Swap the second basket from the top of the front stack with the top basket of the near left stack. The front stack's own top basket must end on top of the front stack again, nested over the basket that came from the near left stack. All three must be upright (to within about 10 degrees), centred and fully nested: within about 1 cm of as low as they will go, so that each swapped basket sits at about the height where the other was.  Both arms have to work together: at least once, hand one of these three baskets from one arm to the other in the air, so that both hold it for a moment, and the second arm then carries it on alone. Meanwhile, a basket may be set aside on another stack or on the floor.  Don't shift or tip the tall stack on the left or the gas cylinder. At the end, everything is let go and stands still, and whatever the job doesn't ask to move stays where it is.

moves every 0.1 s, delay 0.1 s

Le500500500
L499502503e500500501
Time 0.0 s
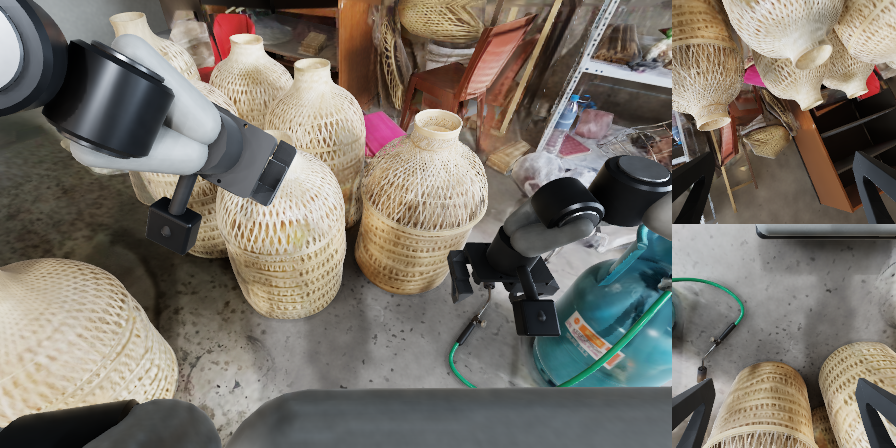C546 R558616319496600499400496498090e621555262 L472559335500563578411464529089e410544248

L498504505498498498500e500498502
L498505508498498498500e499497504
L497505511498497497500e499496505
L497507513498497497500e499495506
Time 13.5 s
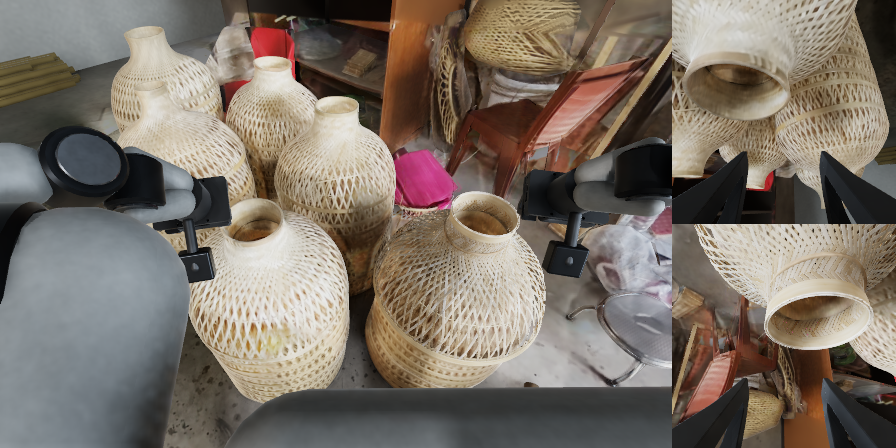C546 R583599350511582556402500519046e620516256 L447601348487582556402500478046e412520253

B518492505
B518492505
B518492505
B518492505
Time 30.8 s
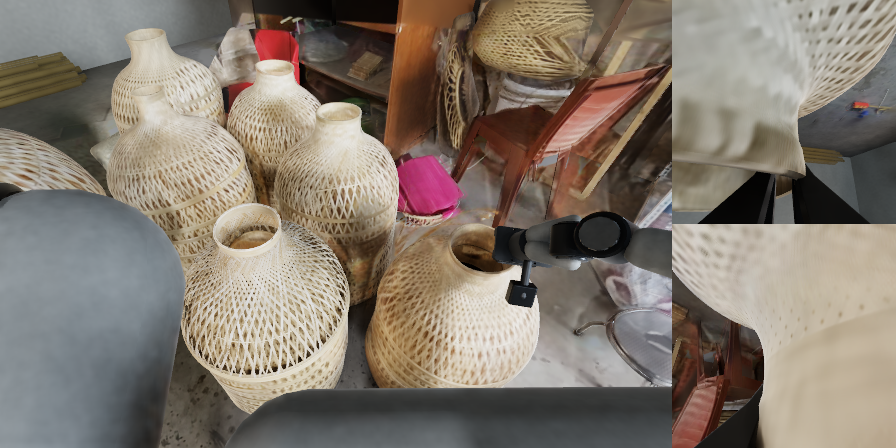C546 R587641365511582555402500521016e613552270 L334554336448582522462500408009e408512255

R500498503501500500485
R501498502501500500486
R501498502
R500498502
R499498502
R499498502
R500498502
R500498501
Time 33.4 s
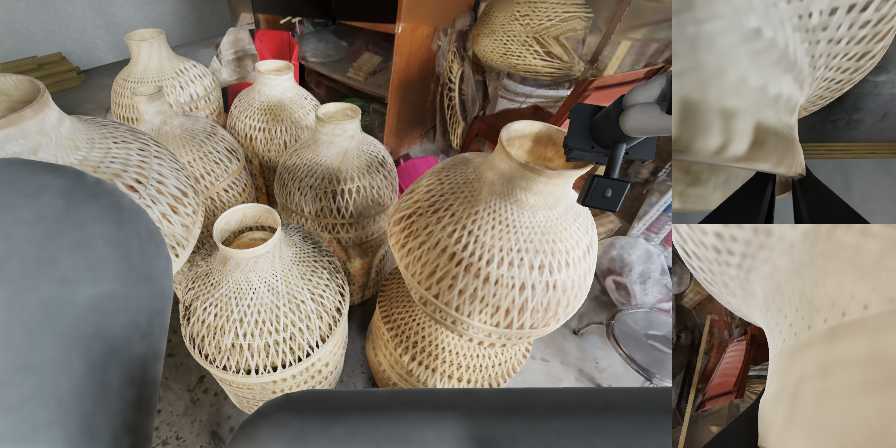C546 R594578362517582555406497534012e614515255 L377554347460583539430499429009e415500245

R564478480499515498490 L561498517501515500491
R564487478499516498490 L561497519501515500491
R563493477499515499490 L564496520501516500491
R563495477499515500490 L564498519501516500491
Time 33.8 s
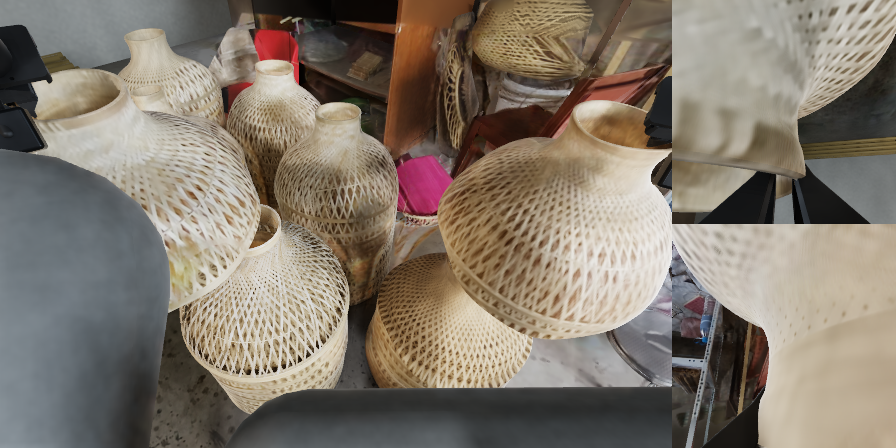C546 R617569356529581550414499552012e612508247 L401554353468582547416499445009e414500245

R563495477499516500490 L566500518500516499491
R562496477499516500490 L566500518500516499491
R561498477498515500490 L566502518500517499491
R561498476498515500490 L567506517499517498491
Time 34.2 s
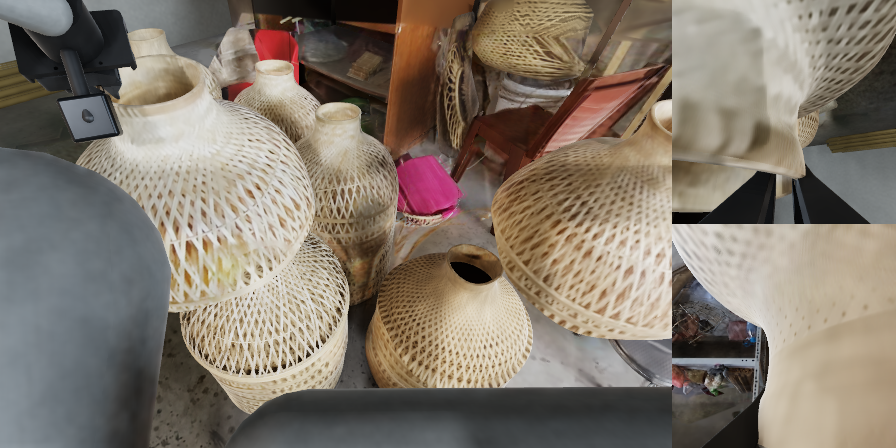C546 R642568349539581543427499568012e611506244 L426551360478581554406498465009e410509252

R560496477499515500490 L568506517499517498491
R560493478500515500490 L569503517500517498491
R560494478499515500490 L566499517500516498491e512542550
R558496479499515501490 L560494517501514498491e518525544
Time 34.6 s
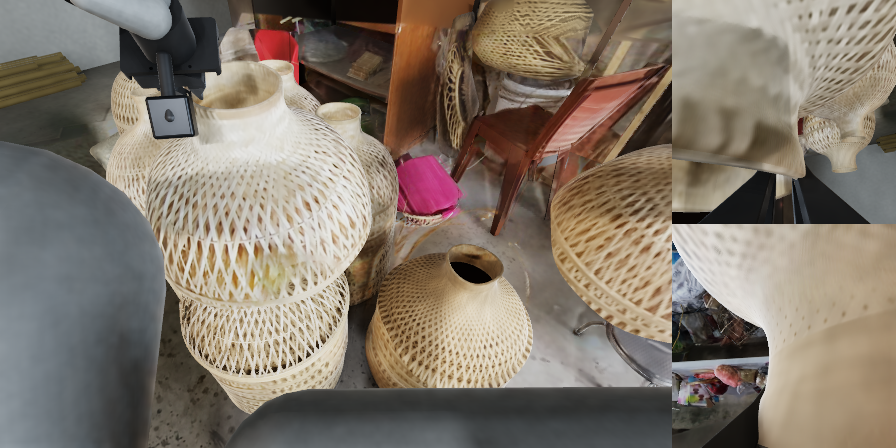C546 R667565340548581533443500582012e611508246 L452554366491583556401499487009e408528269

R552499481499513501490 L546495514502511499491
R548500481498512501490 L534495510502509499491
R536501484498509500490 L515497505501504500491
R526501488498507500490 L506498502e502490500
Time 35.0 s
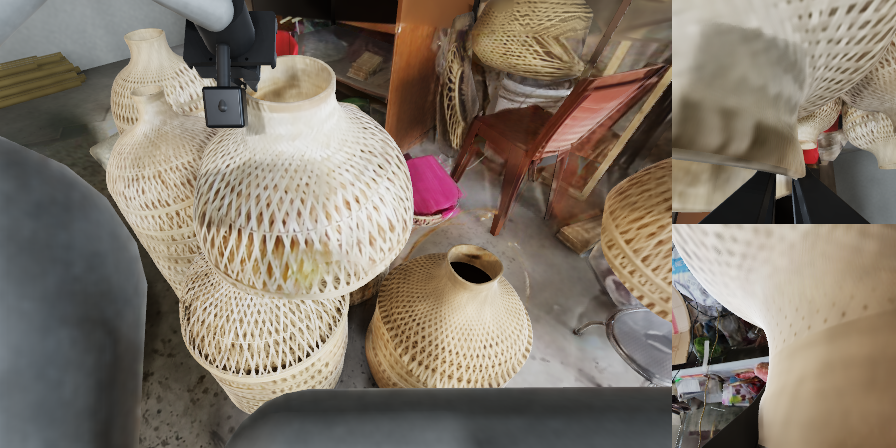C546 R688564334552581526458498591012e613512252 L468553370501582557400501501009e413534281

R512502493498504501490 Le501489497
R504501496 L499497502
R500501496 L497496503
R501499495 L498497503
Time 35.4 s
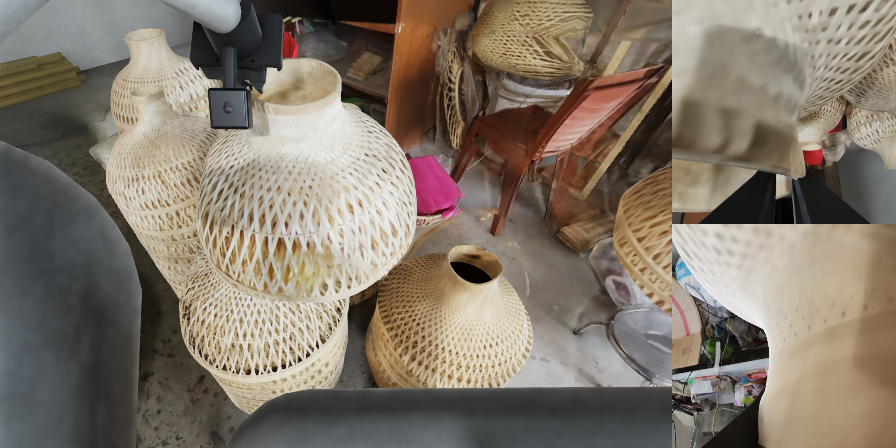C546 R692565333552582523462498592012e614515255 L469554370501582557400499502009e414532281

R501499494
R501499494
R501498496
R500497499
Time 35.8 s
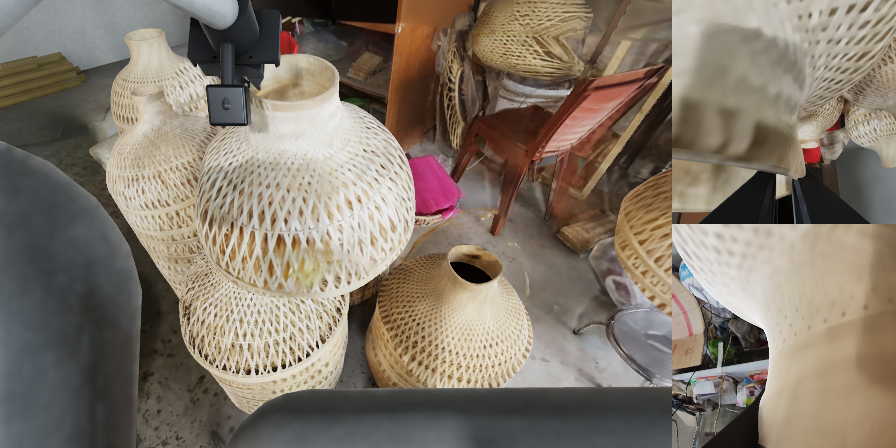C546 R692565332553582522462500593012e614515255 L468553370500582557400500501009e414532281

R500498500
hold
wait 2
L513500500500501500491
L525500500500503500491
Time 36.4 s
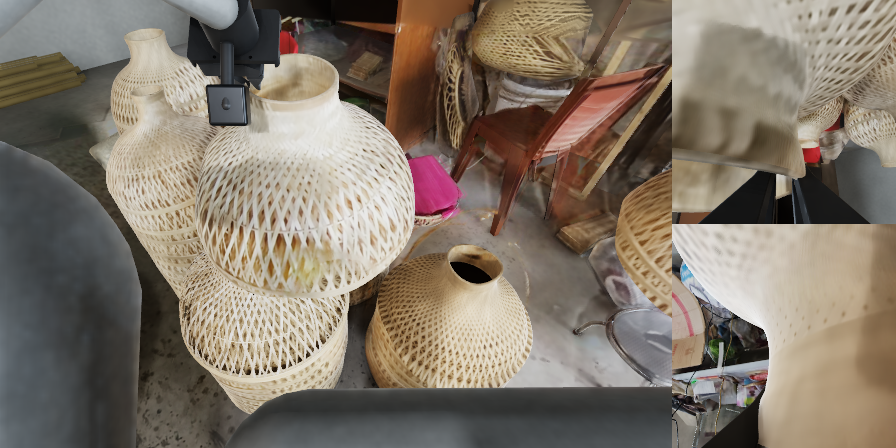C546 R692565332553582521462500593012e614515255 L468553370500582557400500501009e414532282

L544499500500506500491
L555497501500507500491e521495523
L565496501501508500491e527491526
L568493502502508500491
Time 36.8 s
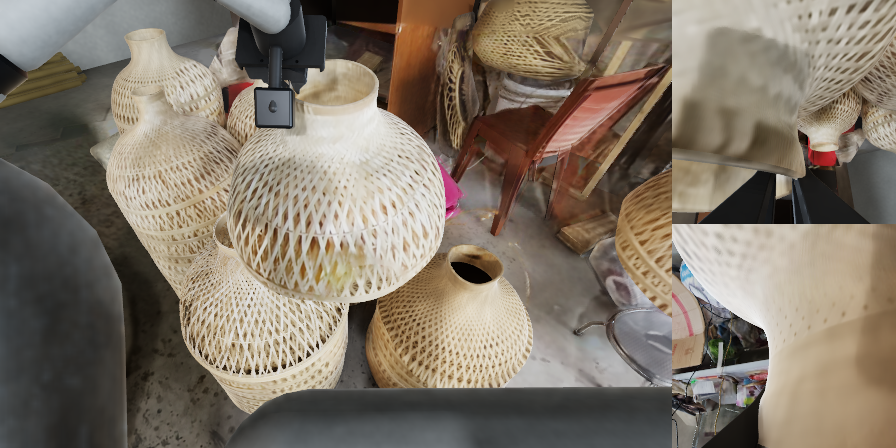C546 R692565332553582521462500593012e614515255 L485555371503583556400499507009e420532289

L569496502502508499491
L568503500501508500491e536495526
L567511498500508500491e537493523
L567508499501507499491
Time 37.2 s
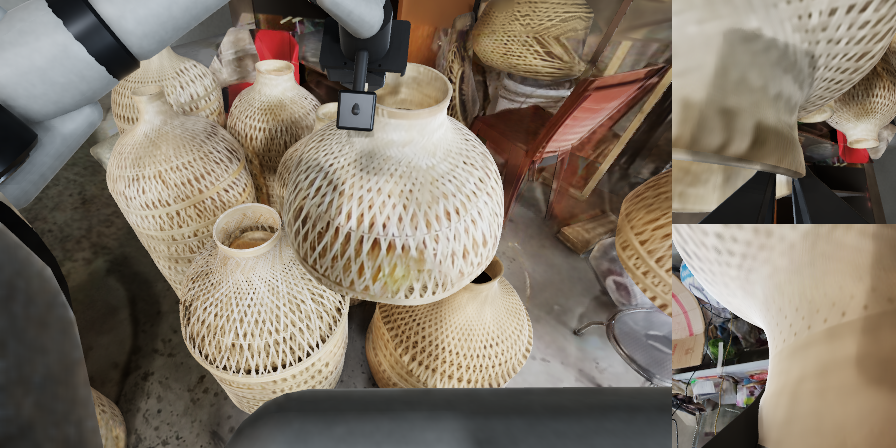C546 R692565332553582521462500593012e614515255 L514558371509583555402499518009e436532301

L567511500501506499491
L567519497500507500491
L564527496500507500491e543506515
L562529496500506499491e543507512
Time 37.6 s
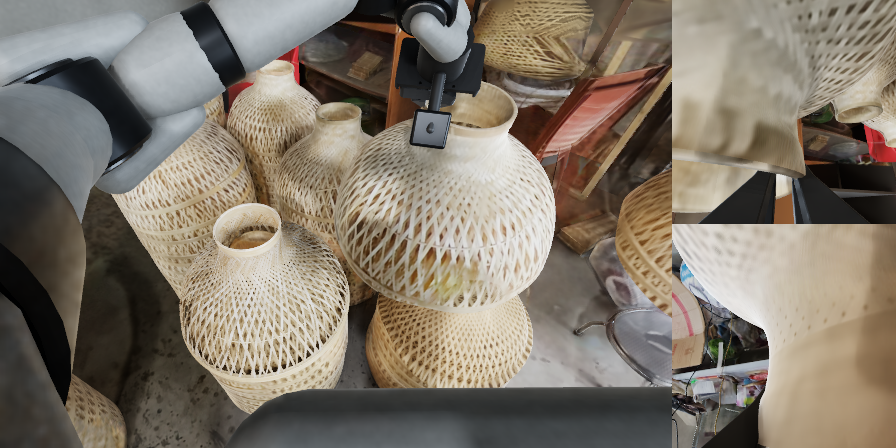C546 R692565332553582521462500593012e614515255 L535564372513582556403499524009e450534308

L553536497500505500491
L550541496500505499491
L539554495499504499491
L529562494498503499491
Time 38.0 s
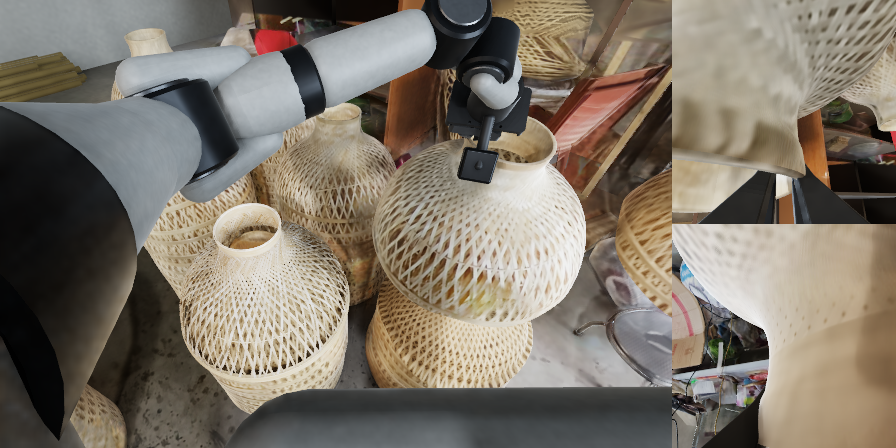C546 R692565332553582521462500593012e614515255 L555579373516581556404499529009e464540312

L517562496
L510563496
L506564496
L505565495
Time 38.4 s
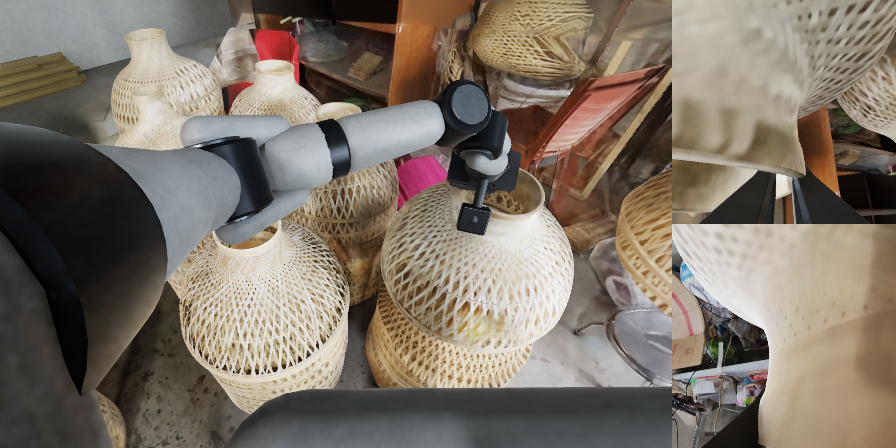C546 R692565332553582521462500593012e614515255 L560604373517581555405499531009e470552311

L505563494
L506560495
L506548495
L507537494
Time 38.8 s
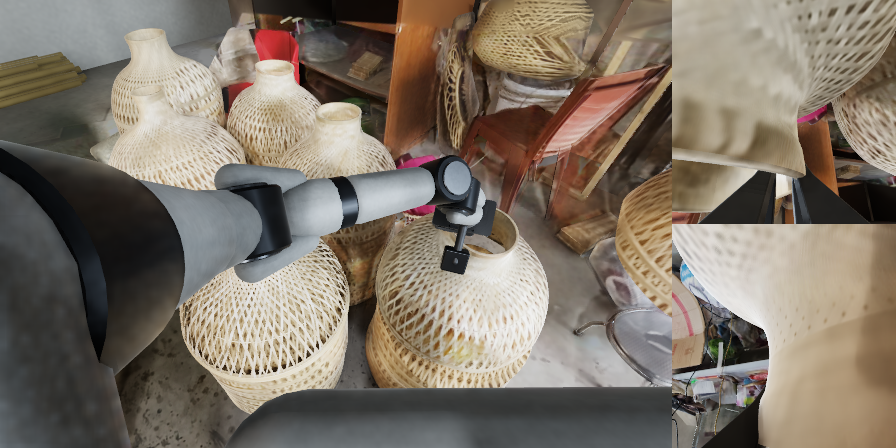C546 R692565332553582521462500593012e614515255 L559629373517582555405499530009e474562309

L506527496
L504523498
L503521499
L503521498
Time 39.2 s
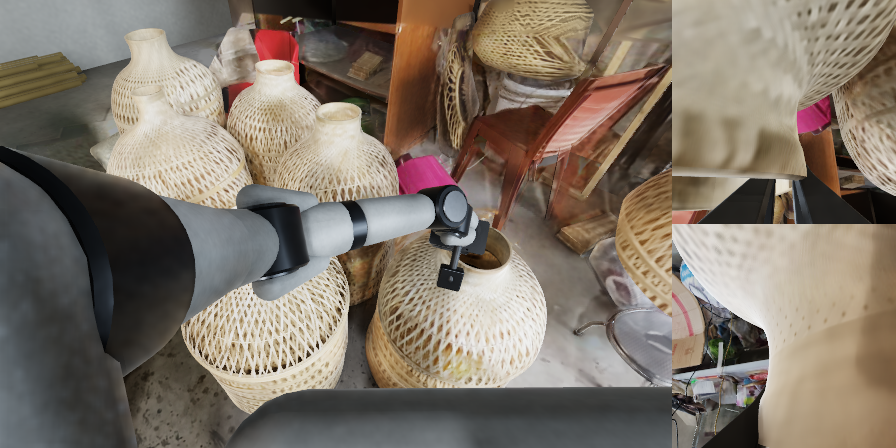C546 R692565332553582521462500593012e614515255 L560640373518582554405500531010e478566307

L502515497
L500511494
L499507495499501500537
L499507495499501501537
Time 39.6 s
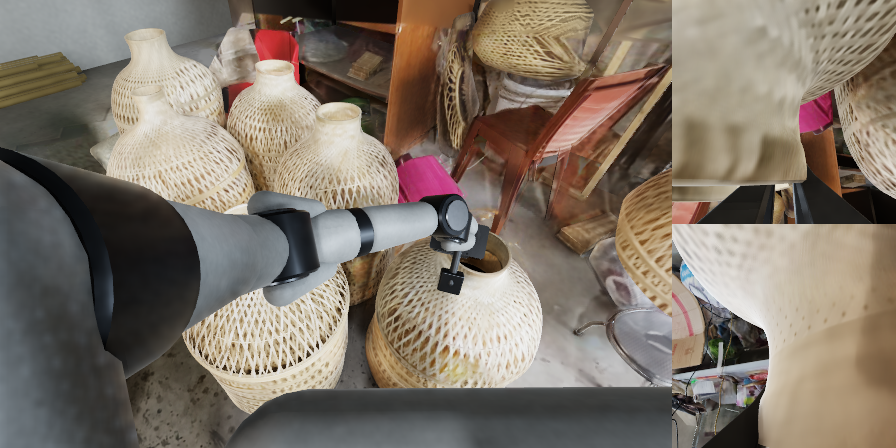C546 R692565332553582521462500593012e614515255 L562643373519581555405501531013e480567306

L498507495499500501530
L498506496499500501510
L500504496
L499503497
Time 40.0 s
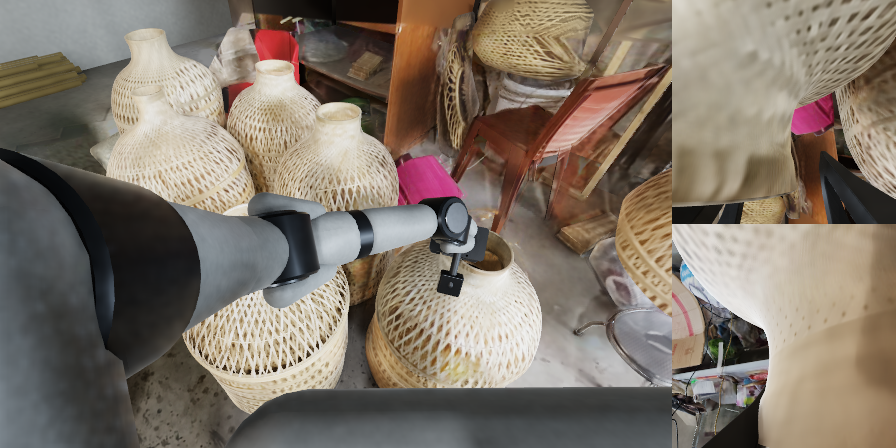C546 R692565332553582521462500593012e614515255 L562644372519582555405501532045e480568306

L499501498
hold
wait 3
L499489500
L499477500
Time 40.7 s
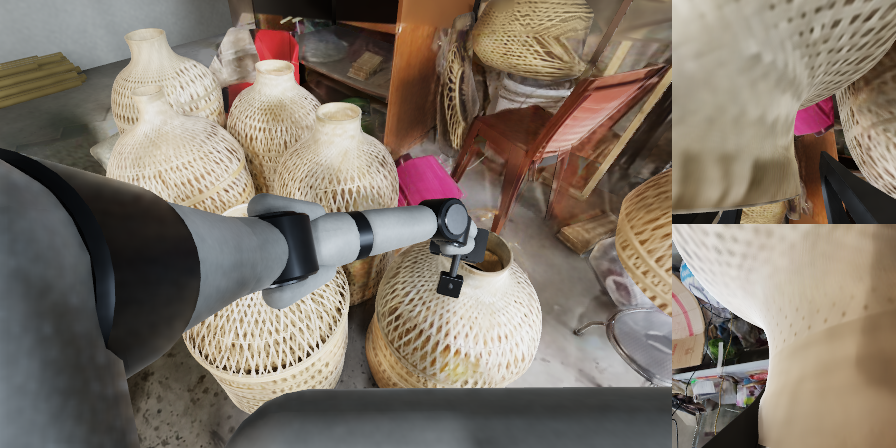C546 R692565332553582521462500593012e614515255 L561644372518582554405500531046e480568306

L501457502
L502441505
R490497503500496500490 L497432506
R480493507500493500490 L490431505
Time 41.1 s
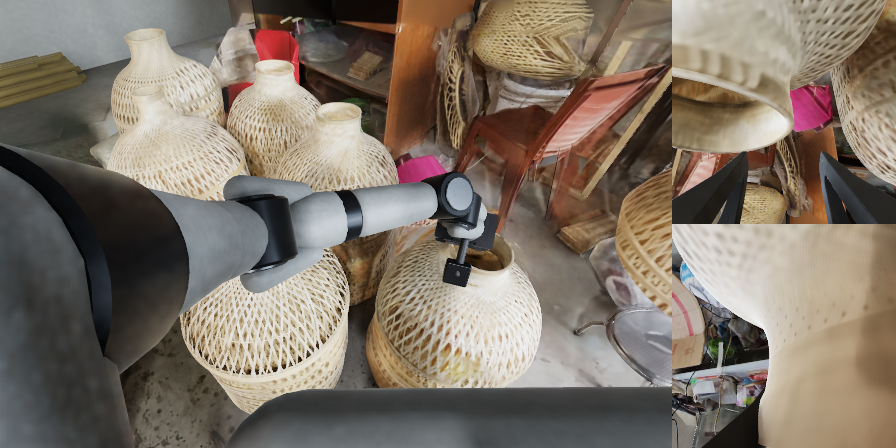C546 R692564332553582521462500592012e614514254 L561629370518583553405500532046e474563308

R464488513501488500490 L479434504
R455485517501485500490 L473436503501499500500
R448481519501483500490 L465440502
R446481519501482500490 L462442501502498500500e462476496
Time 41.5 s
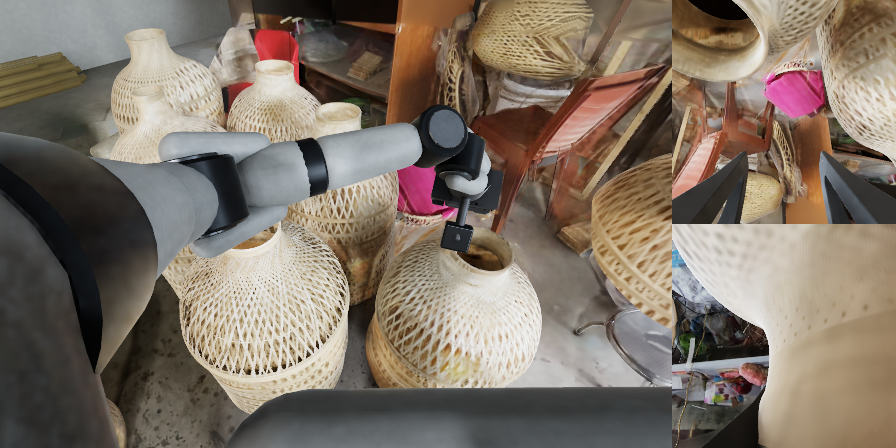C546 R677560337548582530447501585012e612509249 L553605369518583553405501531046e462552310

R443483518501482500490 L459444501502498500500e462476493
R444485518501482500490 L460445500501498500500
R443487518500482501490 L460444500
R442489518500483501490 L461442500502498500500
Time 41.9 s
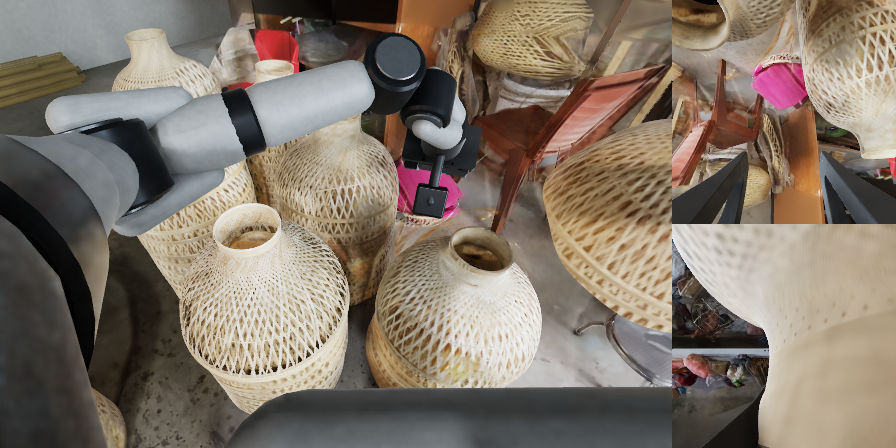C546 R652553345538582543425500566012e610505244 L535583368517583553404501529046e446541306

R441491519500483500490 L461443499503498500500
R438493520500483500490 L461443498
R438496519500484500490 L461442498502499500500
R439498519500485501490 L461442498502498500500
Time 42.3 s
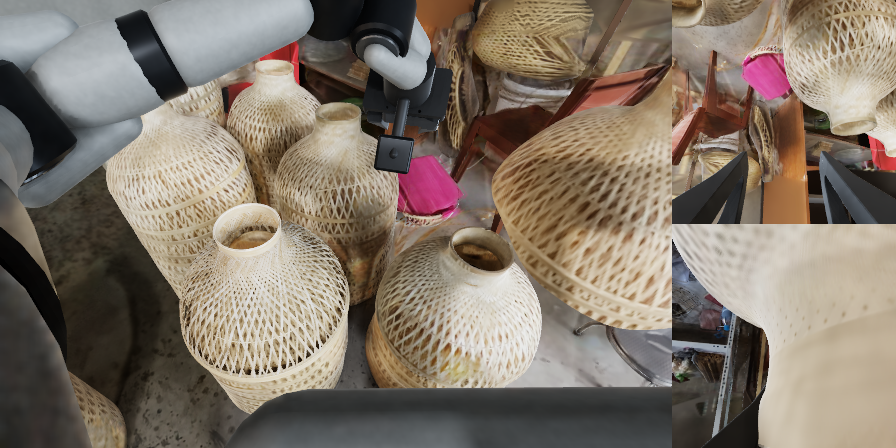C546 R631550351529582550414500550012e610505244 L521565367516583554404501527046e436530300

R438499518500485501490 L462441498
R437500518500485500490 L462442497502499500500
R436501518500485500490 L462441498502498500500
R436501518500485500490 L461442498502497500500
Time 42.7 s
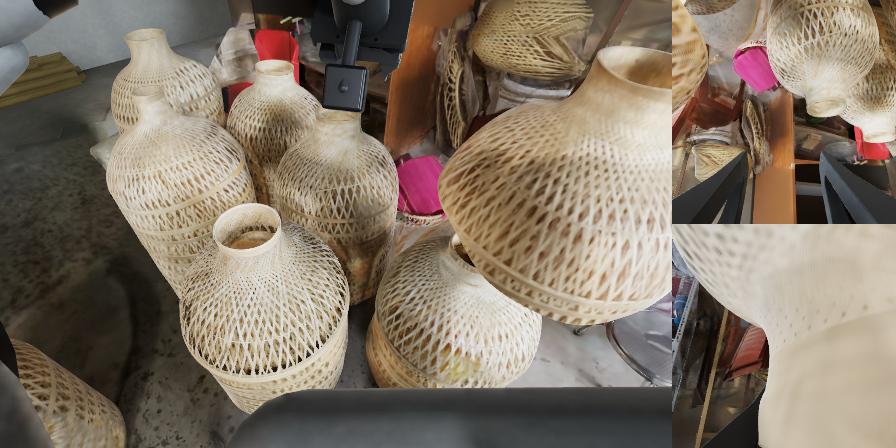C546 R608549358519582554405500532012e611507249 L505545365514583554403501525046e429517292

R436501517500485500490 L465444497502498500500
R436501517500485501490e505523535 L468447496
R435500517500485501490e502527540 L477458497
R436508516498485501490 L485467498503499500500
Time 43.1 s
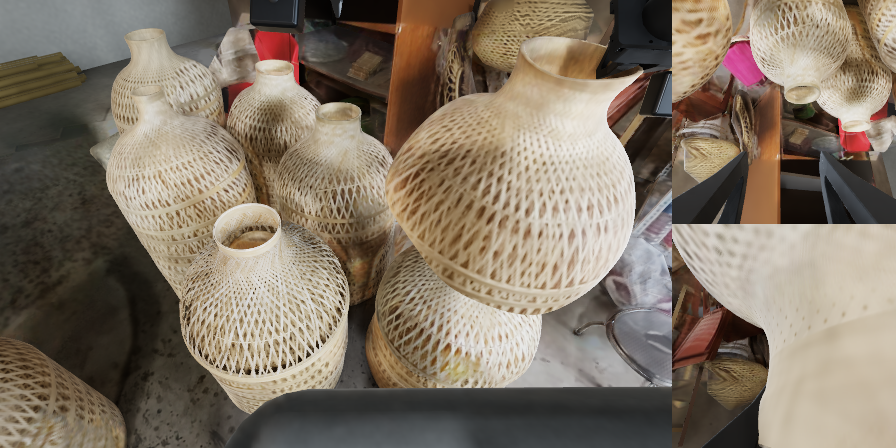C546 R584546365508580559401500513012e612513260 L490527364512583554402500522046e427508284

R436513514496484500490 L495481498
R435504517499485501490 L500489498
R435497518501485501490 L503493498
R435500517500485501490 L503493499
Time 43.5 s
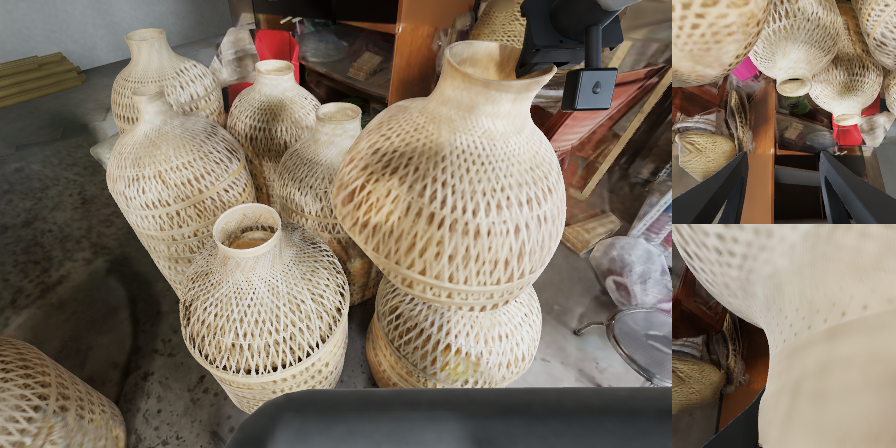C546 R556549372494582557400500490012e606523279 L487522364511583555402499520046e427505282

R435502516500485500490 L503494499
R434502515500485500490 L504493499
R434501515500485500490 L504494499
R434500515500485500490 L502496499
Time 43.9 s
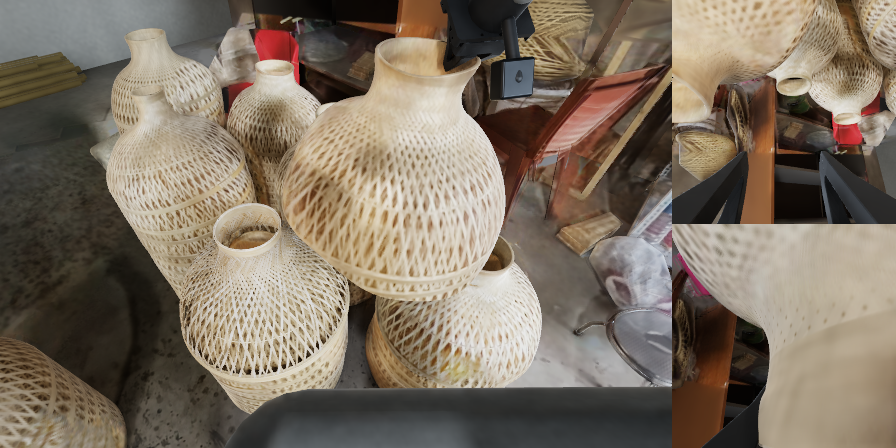C546 R536549378485582555404500474012e596527293 L487521364511582556402499521046e427505282

R438500513500486500490 L502498499e502495497
R440500511499486501490 Le502495497
R454498508499489502490
R464499504500492502490 L499502501
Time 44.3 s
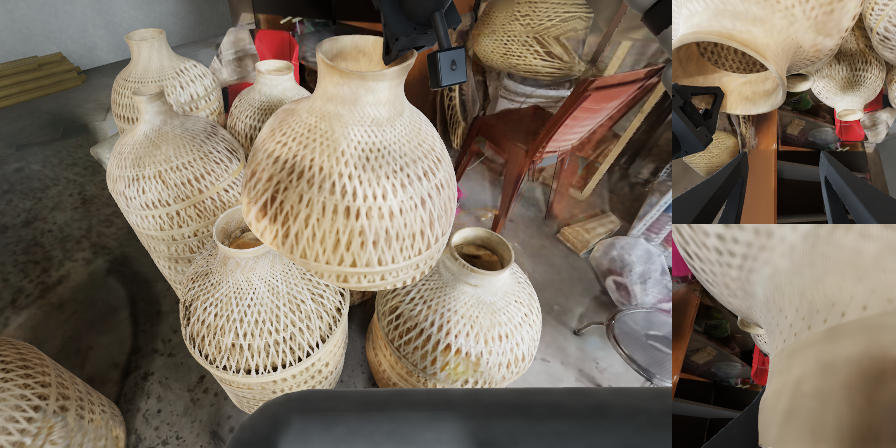C546 R515549385477582552409501458012e580529305 L488519363512582557402500521046e428504281

R480500500500495501490 L498502501
R492502500 L499502501
R497503499
R498502500
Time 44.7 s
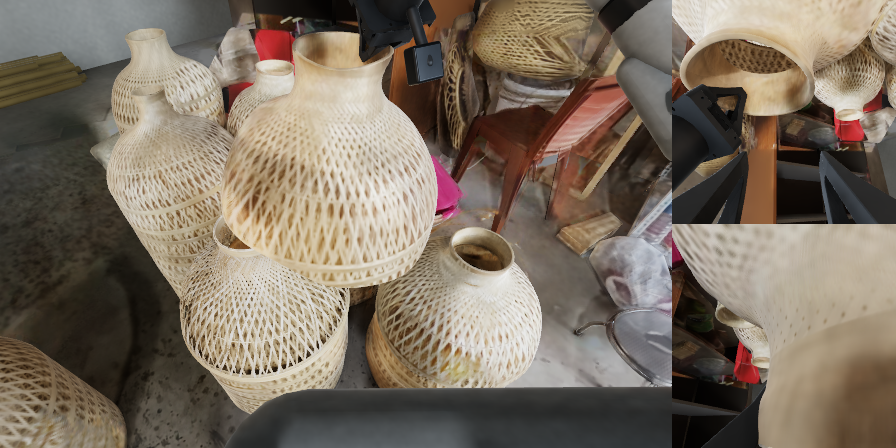C546 R508549385473582551412500453012e574530308 L488520364512582557402500521046e428504281

R498502500
R498502500
R497501499
R498501499
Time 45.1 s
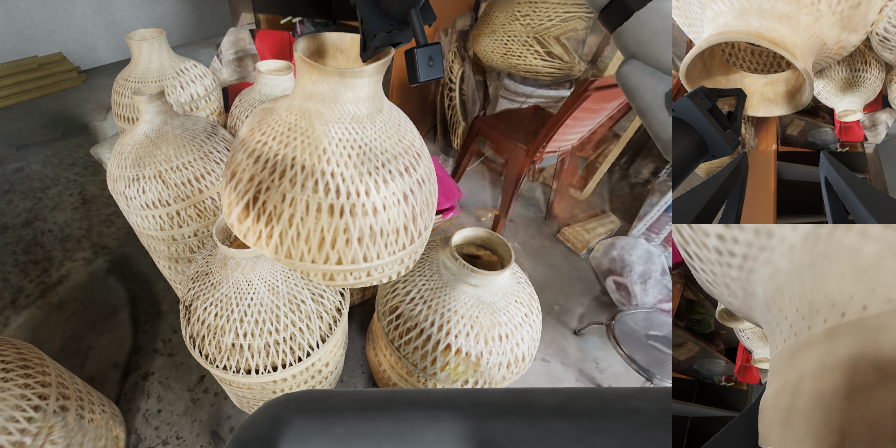C546 R509549385473582551412500453012e574530308 L488520364512582556402500521046e428504281

hold
hold
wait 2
L499507509
L498516517
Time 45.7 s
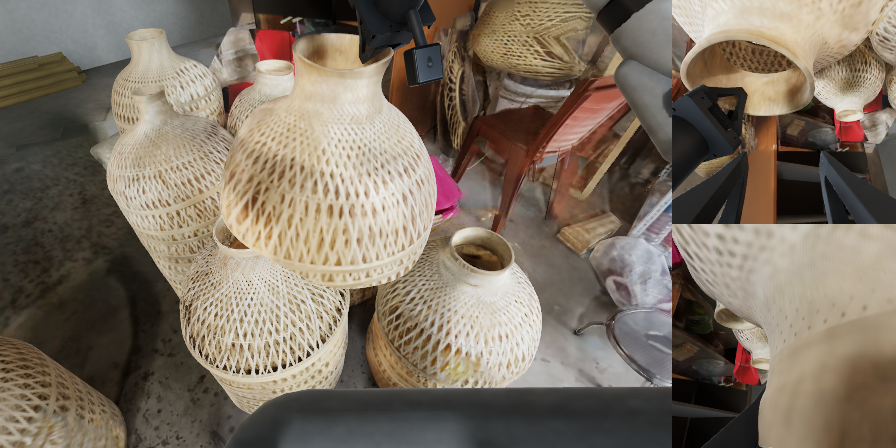C546 R508549385473582550412500453012e574531308 L487520365511581557402499521046e428506283

L498529528
L499534534
L500538532
L502539525
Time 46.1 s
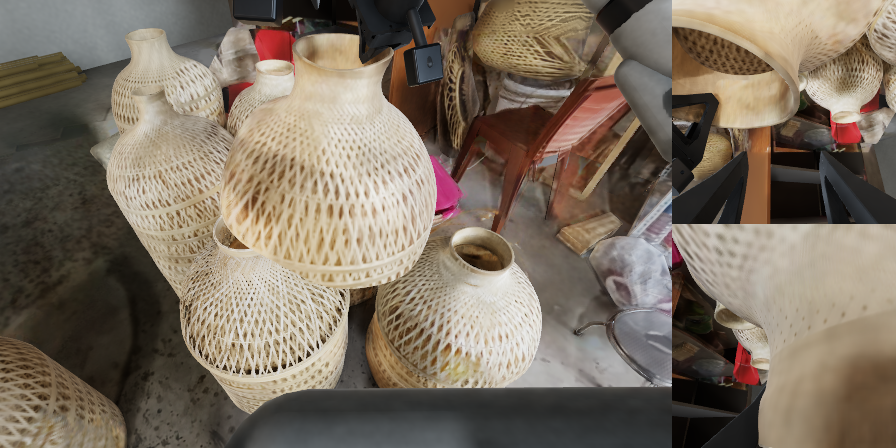C546 R508549385473582550412500453012e574531308 L485531376510581557402498520046e429512289

L504534516
L503531509
L503525504
L504520503
